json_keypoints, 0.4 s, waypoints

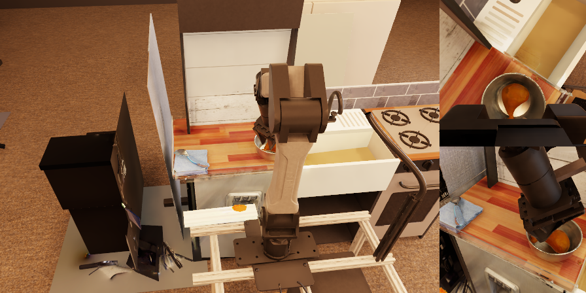R 324 -49 51, 31 -31 -90, -82 -57 -8, 30. Camera -415 188 711, 75 -9 -66, -12 -99 0
{"arm": {"points": [287.7, -11.6, 158.8, 344.6, -35.0, 52.8, 304.1, -63.3, 48.9]}}

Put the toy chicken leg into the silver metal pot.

{"arm": {"points": [304.0, -20.1, 230.8, 366.2, -44.0, 128.0, 326.0, -72.4, 122.2]}}
